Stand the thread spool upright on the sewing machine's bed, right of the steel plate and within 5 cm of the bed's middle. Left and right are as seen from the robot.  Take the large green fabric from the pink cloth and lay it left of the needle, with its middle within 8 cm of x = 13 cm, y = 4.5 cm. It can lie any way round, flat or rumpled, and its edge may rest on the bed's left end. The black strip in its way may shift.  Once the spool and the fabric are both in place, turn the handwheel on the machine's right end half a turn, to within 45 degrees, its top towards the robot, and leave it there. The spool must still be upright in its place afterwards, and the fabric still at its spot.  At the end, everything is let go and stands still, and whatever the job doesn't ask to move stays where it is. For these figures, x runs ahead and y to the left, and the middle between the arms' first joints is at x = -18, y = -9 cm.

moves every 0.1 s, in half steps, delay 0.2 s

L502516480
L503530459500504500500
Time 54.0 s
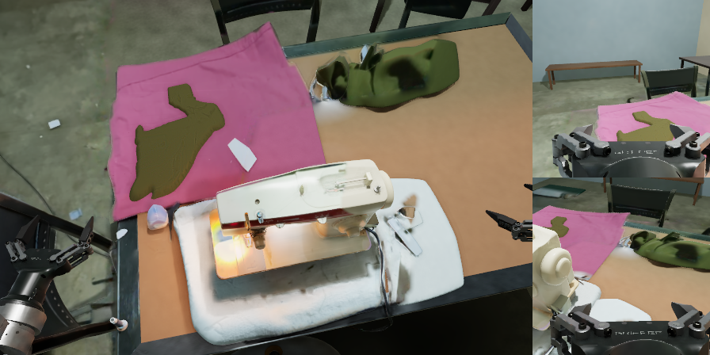C564 R615664323460558571586497551102e634630181 L405662315503526597600500496102e427671157

L502544444500504500490e535446433
L497546442500502500490e535444435
L502550442497504499492
L498546444500504500491
L497548442500502500493
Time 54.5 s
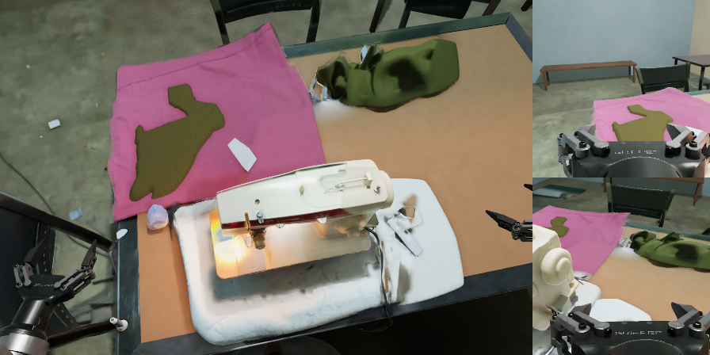C564 R615664323460558571586497551102e634630181 L406670304507525597600500493093e434663148

L497550442499502498495
L500548443499502498492
L499550441498502501493e526456470
L502548442500504500495e516452471
L504550442499504498492
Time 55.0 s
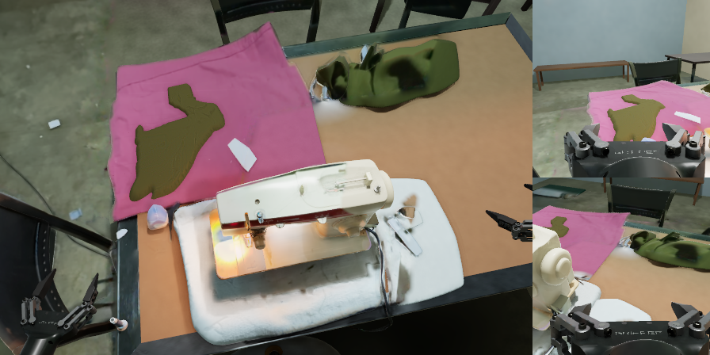C564 R615664323460558571586497551102e634630181 L407681290510524597599500489083e445656140

L500552439499502498493
L501550441497502499495
L499550441497504499492e496458482
L501550441499504498493e486454484
L503552440497504499495
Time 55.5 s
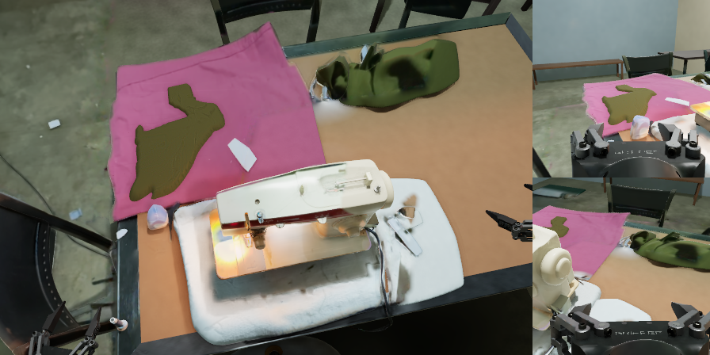C564 R615664323460558571586497551102e634630181 L408692275514523596599501485072e450647134

L504552442499504498492
L502552442500504500493
L500554443499502498495e483474493
L499556458499500498492e473480496
L500558468497500499493
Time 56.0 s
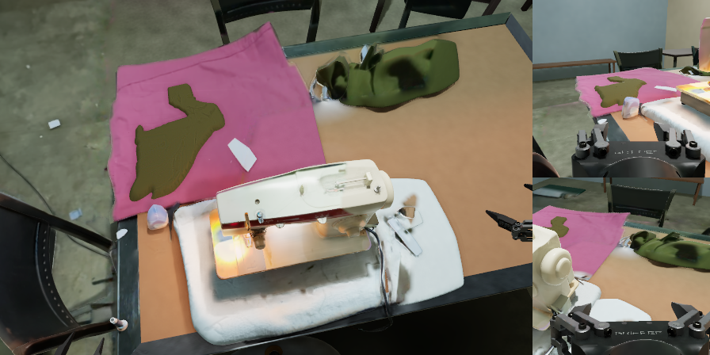C564 R615664323460558571586497551102e634630181 L409703262518522596598500481062e450643133

L501548478498500501495
L501538485
L500530487
L499518492
L501514496
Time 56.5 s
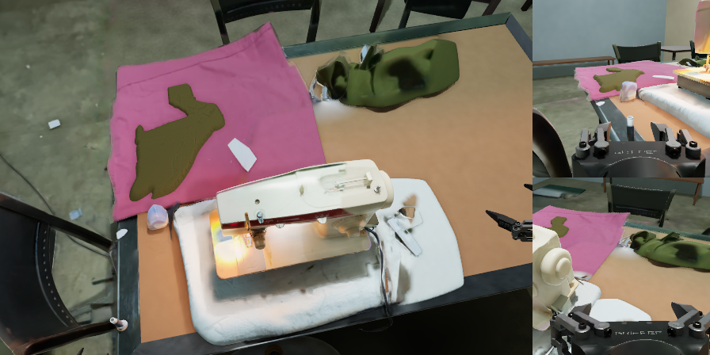C564 R615664323460558571586497551102e634630181 L409714255518523596598500481055e447642133

L503516497e492504503
L503518495e492504503
L501516496
L501516496
L501516497
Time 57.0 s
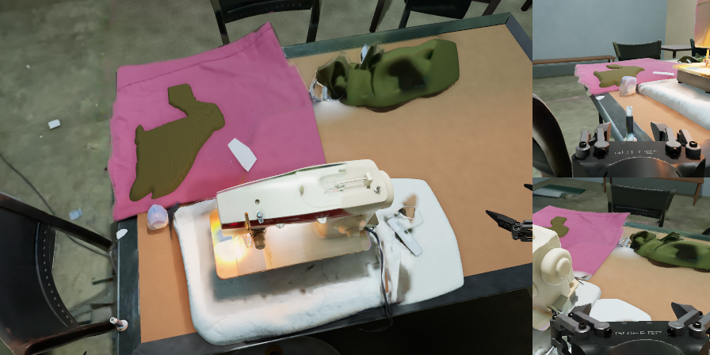C564 R615664323460558571586497551102e634630181 L409718254518523596598500482055e446644133

L501512497
L502506499
hold
hold
hold
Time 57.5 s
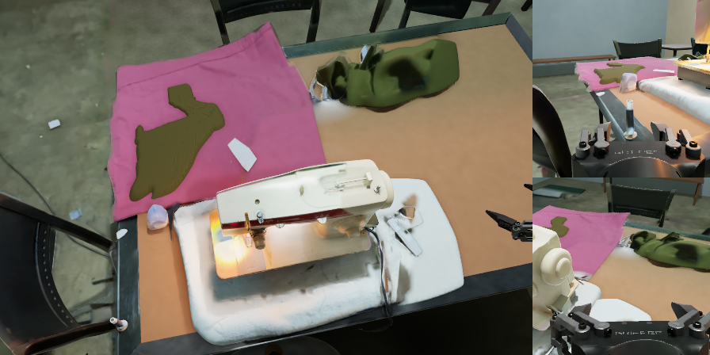C564 R615664323460558571586497551102e634630181 L409720253518523596598500481055e446645134

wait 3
L504508518
L508518535
L512522549
L513524551
L512522547501502497495
L508518542501502497495
L503516535500500500493
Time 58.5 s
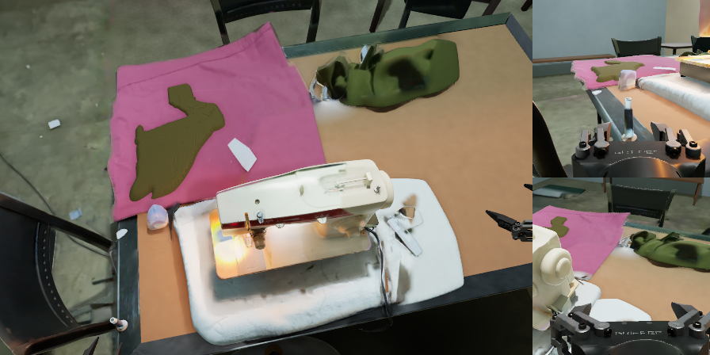C564 R615664323460558571586497551102e634630181 L412725264519522596598500480054e444652138

L506514532498498501495
L506510530500498500494
L508506529
L504504518499500498460e487504504
L499504504497500499460e487494500
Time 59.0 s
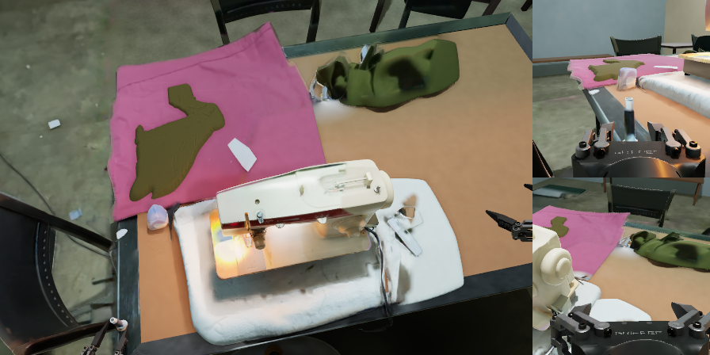C564 R615664323460558571586497551102e634630181 L413729272519522596598500480046e443658141

L497500499500500500466
L501500497500500500485
L501500497500500500487
L499500498499500498487
L500500500499500498487
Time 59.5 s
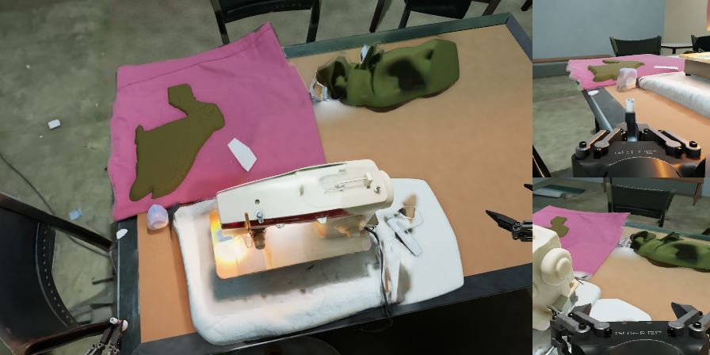C564 R615664323460558571586497551102e634630181 L413729273519522596598500480013e441658142

L502478499
L504454501
L506424504501502502490
L508408506
L506438506
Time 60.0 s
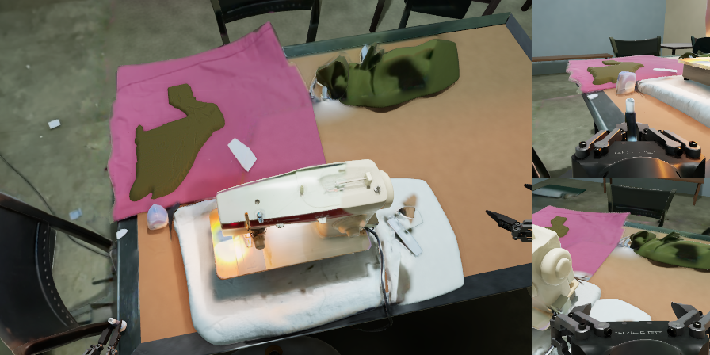C564 R615664323460558571586497551102e634630181 L414722273520523595598499480013e441654139

L504474505e488484496
Le487494500
hold
hold
hold
